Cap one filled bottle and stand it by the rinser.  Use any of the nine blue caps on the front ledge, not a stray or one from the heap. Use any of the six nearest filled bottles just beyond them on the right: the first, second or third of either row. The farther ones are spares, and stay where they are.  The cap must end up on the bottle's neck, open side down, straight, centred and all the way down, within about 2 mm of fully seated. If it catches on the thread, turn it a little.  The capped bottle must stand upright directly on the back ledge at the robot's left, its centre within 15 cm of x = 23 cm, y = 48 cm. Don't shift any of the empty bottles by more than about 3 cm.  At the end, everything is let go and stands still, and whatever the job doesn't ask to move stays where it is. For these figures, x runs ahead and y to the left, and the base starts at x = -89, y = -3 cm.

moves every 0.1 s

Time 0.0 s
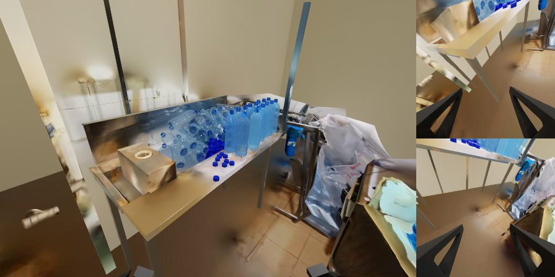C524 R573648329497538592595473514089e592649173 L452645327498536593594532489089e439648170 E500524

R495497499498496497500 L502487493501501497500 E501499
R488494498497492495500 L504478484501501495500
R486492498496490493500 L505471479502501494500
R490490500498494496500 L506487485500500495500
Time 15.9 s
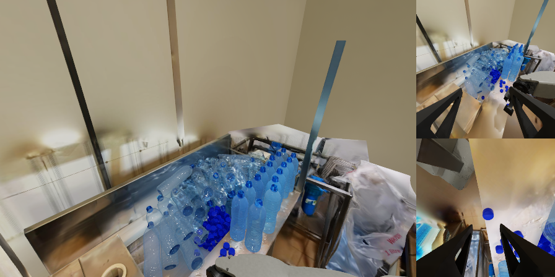C524 R510684316500600500437500578052e612619283 L462595295517520596598501482089e449637148 E500524

R500498500 L500498500 B519499500
R500498500 L500498500 B514499500
R500498500 L500498500 B509499500
R500498500 L500497500 B505499500
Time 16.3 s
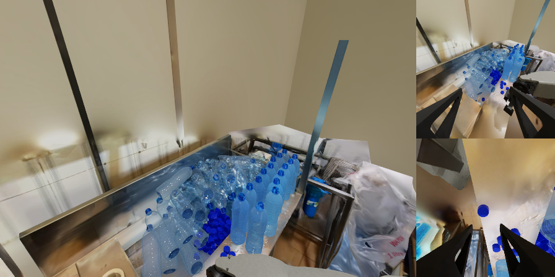C524 R513683316500600500436500577052e616618285 L465594295516520597599501484089e454636147 E500524

R500498500 L500498500
R500498500 L500498500
R500498500 L500498500
R500497500 L500497500 E500620
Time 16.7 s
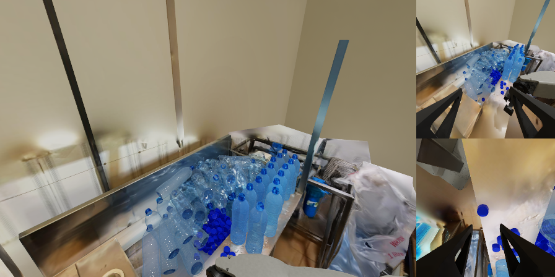C524 R513683316500600500436500577052e616618285 L465594295516520597599501484089e454636147 E500528

R500498500 L500497500 E500620
R500498500 L500498500 E500576
R500498500 E500517
R500497500 L500498500
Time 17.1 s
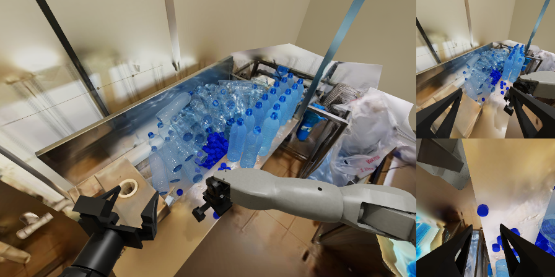C548 R507679319500600500437500578052e609614286 L459590298517520596598501482089e446632150 E500549

R500497500 L500497500
R500508496 L500498500
R500518493 L500498500
R500515493 L500498500
R501516491 L500497500
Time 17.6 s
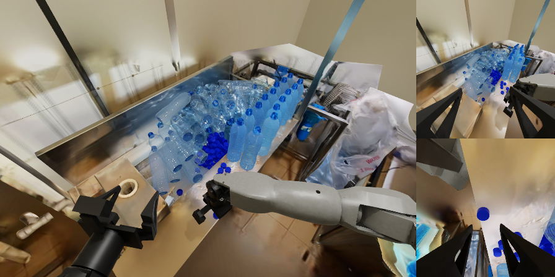C548 R507684318500600501437500578052e609616285 L459590298517520596598501482089e446632150 E500549

R499513495 L500498500
R499513497 L500498500
R499508497 L500498500
R500507496 L500497500
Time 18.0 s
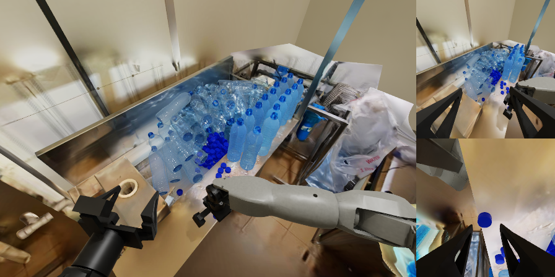C548 R507688317500600501438500578052e608618283 L459590298517520596598501482089e446632150 E500549

R499507498 L500498500
R500507500 L500498500
R500507499 L500498500
R500507498 L500497500
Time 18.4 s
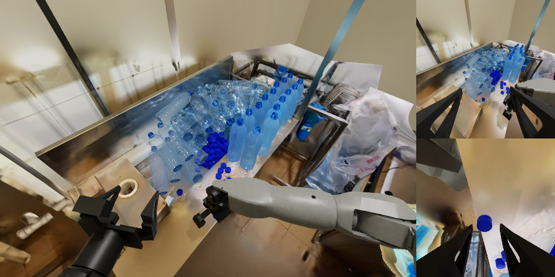C548 R507691317500600501438499578052e608619283 L459590298517520596598501482089e446632150 E500549

R500506498 L500497500
R499503498500499500460 L500498500
R499501499500499500460
R499499500500500500463 L500498500
